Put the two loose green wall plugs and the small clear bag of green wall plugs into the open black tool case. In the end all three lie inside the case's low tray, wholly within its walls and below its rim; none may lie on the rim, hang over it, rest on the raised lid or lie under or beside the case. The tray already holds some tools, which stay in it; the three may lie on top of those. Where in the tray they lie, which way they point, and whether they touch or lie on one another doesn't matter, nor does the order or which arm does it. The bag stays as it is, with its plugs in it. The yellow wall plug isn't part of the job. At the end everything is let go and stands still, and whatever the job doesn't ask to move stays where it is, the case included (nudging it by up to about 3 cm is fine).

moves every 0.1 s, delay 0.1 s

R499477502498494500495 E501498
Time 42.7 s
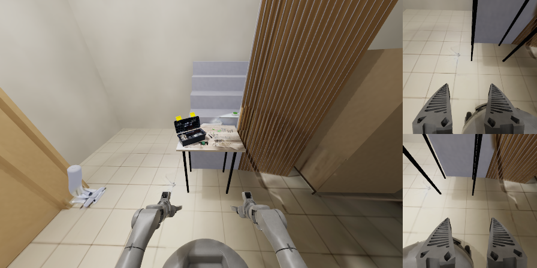C533 R563714345501587549600497502118e555609228 L448713348501587549600499500119e435609229 E500533

R499453504496487500495
R501438508496483499491
R503435509496482499495
R505435509499479499492
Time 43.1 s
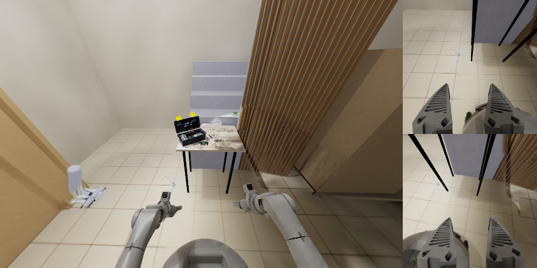C533 R561695346491590543598499522108e567609232 L448713348501587549600499500119e435609229 E500533

R507458508497488497495
R510459505494488495500e602457553
R513445505491483494495e613432572
R522423506491476492494e616409583
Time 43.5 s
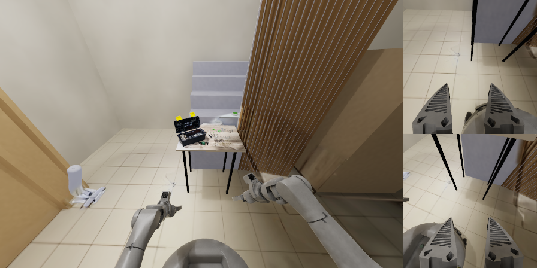C533 R557682348482590540592501539100e591600243 L448713348501587549600499500119e435609229 E500533

R533410507490471490491e610390586
R544403509491469488495e593380581
R556406516494471487492e568384563
R548413518496473490495e543402543
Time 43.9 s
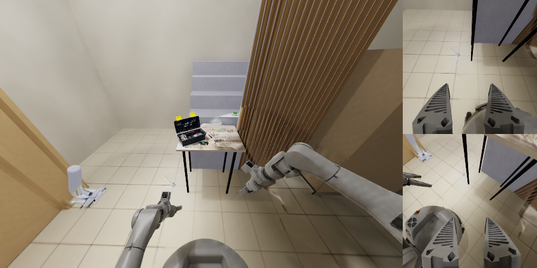C533 R562658346478596518569502572086e616574265 L448713348501587549600499500119e435609229 E500533

R541423520498473491491e526423528
R532430518498471492494e516440520
R529440514498470492492e510453514
R528447511498469492495e507462510
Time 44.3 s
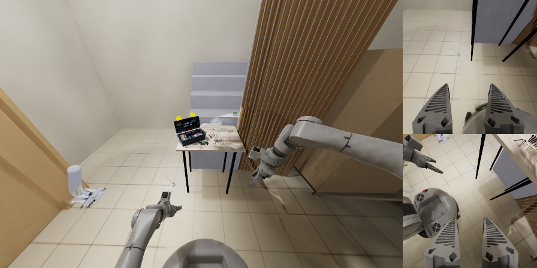C533 R571643348482598508546501589075e623556273 L448713348501587549600499500119e435609229 E500533

R528458509499470492492e505471505
R524468510501474493495
R521482507501477494492
R522492502500479494494
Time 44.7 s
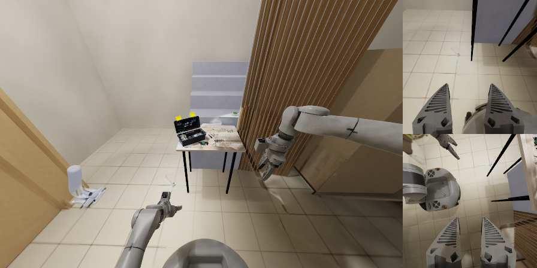C533 R581634347490600499510502600064e625546275 L448713348501587549600499500119e435609229 E500533

R522490508503480495491
R522489511504481495495
R521497505502482495492
R519498505503484496495
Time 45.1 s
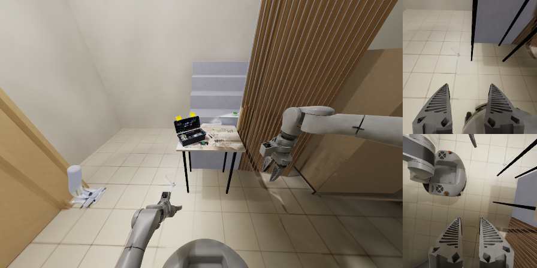C533 R590634347498600498483502598052e626540273 L448713348501587549600499500119e435609229 E500533

R511498505502491498500
R505500501501497499500
hold
hold
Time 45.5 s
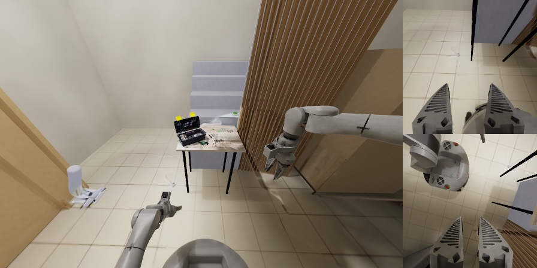C533 R593634348500600500475500597049e627539272 L448713348501587549600499500119e435609229 E500533

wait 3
B505499503
B510497505
B514496507
B518494508
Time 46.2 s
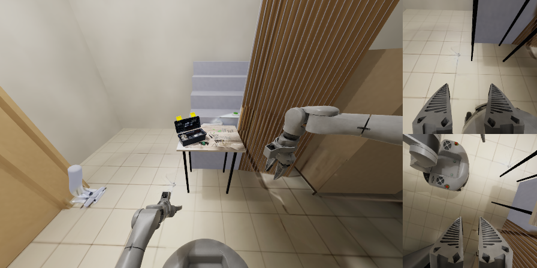C533 R593634350500600500474500597049e627539273 L448713348501587549600499501119e436609229 E500533

B520493508
B520493508
B521492508
B521492509
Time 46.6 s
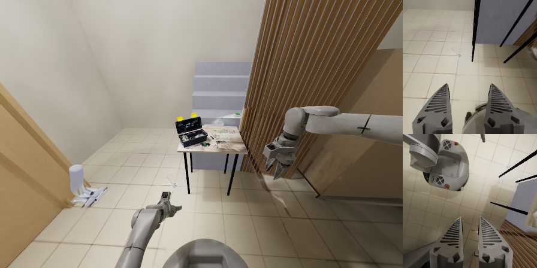C534 R594637352500600500474500596049e628543276 L449716350501587549600499501119e437612231 E500533

B521492509
B521492509
B520492508
B520492508
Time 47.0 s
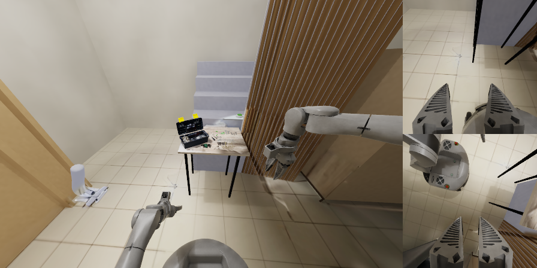C533 R596635353500600500474500597049e630541277 L450714351501587549600499501119e439610232 E500533

B520492508
B520492508
B521492508
B521493508
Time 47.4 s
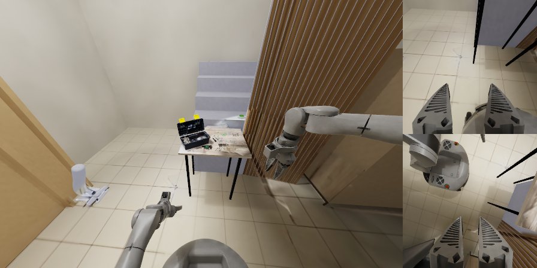C533 R595633352500600500474500597049e629539276 L450712351501587549600499501119e438608232 E500533

B521493508
B521493508
B521492508
B520492509
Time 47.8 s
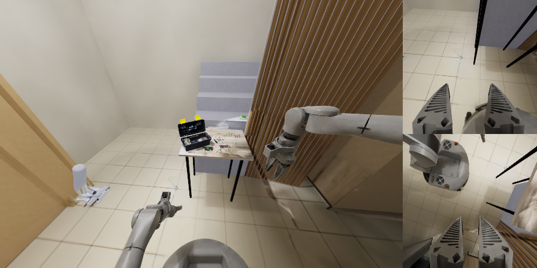C534 R593635354500600500474500596049e628541278 L448714352501587549600499501119e437611233 E500533

B520492509
B520492508
B520492508
B521492508
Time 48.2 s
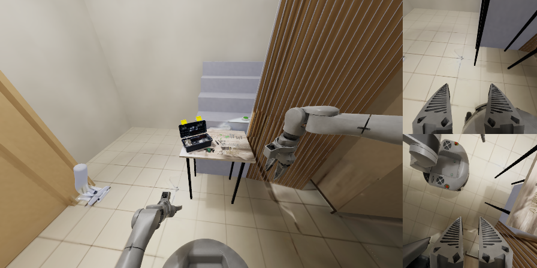C532 R596633355500600500474500597049e630539278 L451712354501587549600499501119e438608235 E500533

B521492508
B521492508
B521492508
B520492508
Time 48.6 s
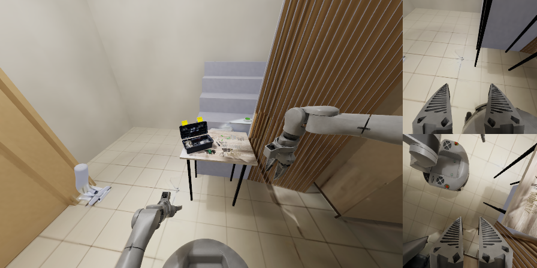C533 R595635352500600500474500597049e629540276 L450714351501587549600499501119e437610232 E500533

B520492508
B520492509
B520492509
B521492509
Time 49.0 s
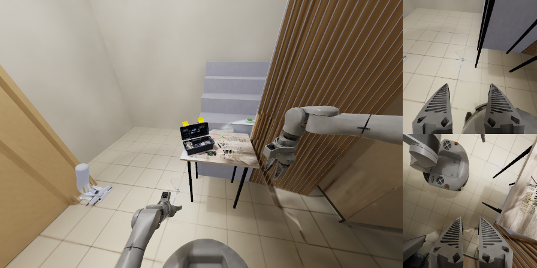C532 R596635354500600500474500597049e630540277 L451714352501587549600499501119e438610233 E500533

B521492508
B521492508
B521492508
B520492508
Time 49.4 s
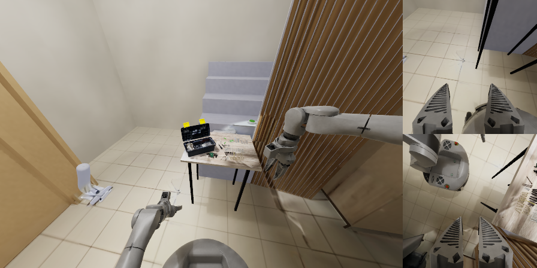C533 R594634353500600500474500597049e629539276 L449713351501587549600499501119e437609232 E500533

B520492508
B520492508
B520492508
B521492508
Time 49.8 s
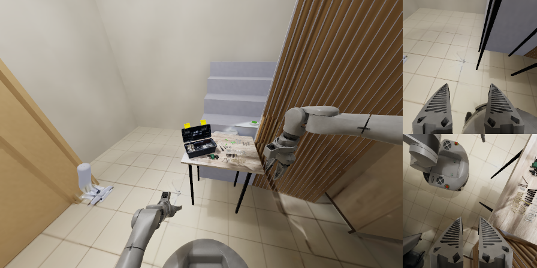C533 R595635353500600500475500597049e629540277 L450714352501587549600499500119e437610233 E500533

B521492508
B521492509
B521492509
B520492508
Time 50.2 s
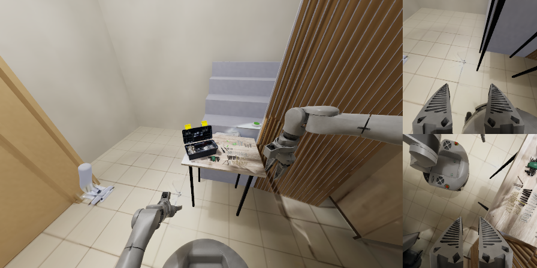C533 R597636354500600500473500596049e631541277 L451715351500587549600499502119e440611232 E500533

B520492508
B520492508
B520493508
B520493508
